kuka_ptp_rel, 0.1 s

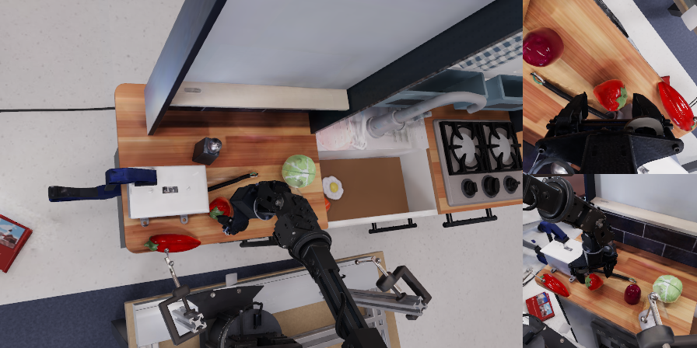R joints -7 -8 51 10 43 -62, 208 -8 167, 9 12 -99, -74 67 1, 48. Camera 158 247 800, 15 -43 -89, -10 -90 42

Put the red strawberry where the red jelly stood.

PTP_REL {A1 0.12, A2 -0.15, A3 0.11, A4 0.02, A5 -0.01, A6 0.01}
GRIP(47.8)
